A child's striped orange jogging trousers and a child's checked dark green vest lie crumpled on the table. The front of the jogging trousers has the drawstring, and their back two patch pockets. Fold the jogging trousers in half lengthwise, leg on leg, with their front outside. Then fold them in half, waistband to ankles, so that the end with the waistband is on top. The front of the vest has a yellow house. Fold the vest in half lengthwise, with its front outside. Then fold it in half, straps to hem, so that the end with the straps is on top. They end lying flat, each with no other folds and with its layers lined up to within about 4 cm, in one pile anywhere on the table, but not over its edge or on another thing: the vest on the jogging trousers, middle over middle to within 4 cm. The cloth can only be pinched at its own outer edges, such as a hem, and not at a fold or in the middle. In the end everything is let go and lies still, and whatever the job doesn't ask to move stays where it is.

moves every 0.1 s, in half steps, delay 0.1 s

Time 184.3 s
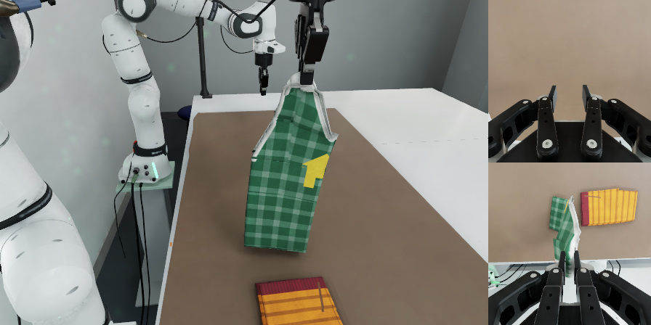C530 R523537380501600501504501400012e422512337 L516602578501600500505500400041e402514544

R527470410497492503490
R524474417497494503490
R520482417497496503490
R518488426497496505490
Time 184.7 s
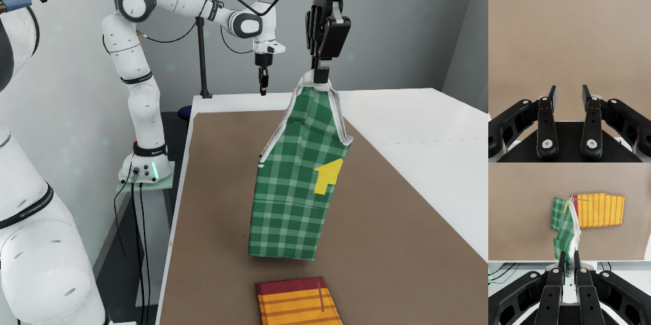C530 R526533367502600501508501400012e423512335 L516602578501600500505500400041e402514544

R515494433497496505490
R513496442497496505490
R512496452497496503490
R509500459
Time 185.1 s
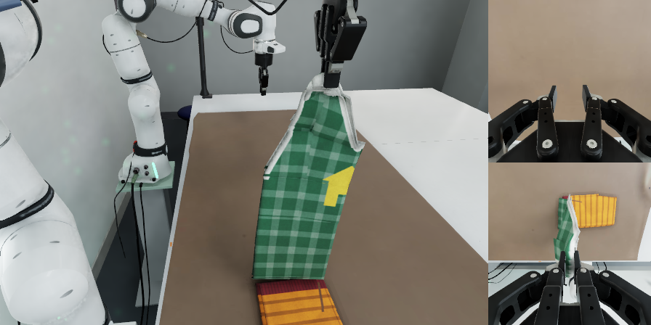C530 R528533358502600501508501400012e423513334 L516602578501600500505500400041e402514544

R508502465
R507504466
R507506466
R507508466
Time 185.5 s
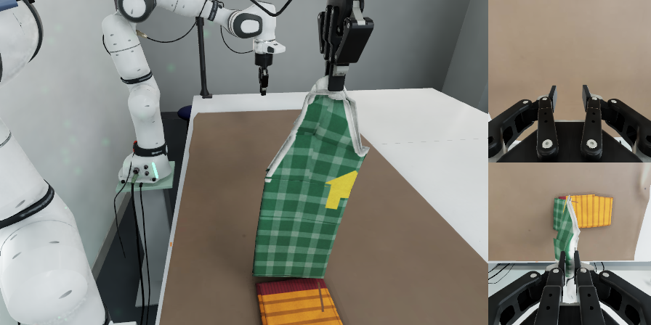C530 R528533355502600500508500400012e423513334 L516602578501600500505500400041e402514544

R507510466
R506508472
R505506478
R506504482
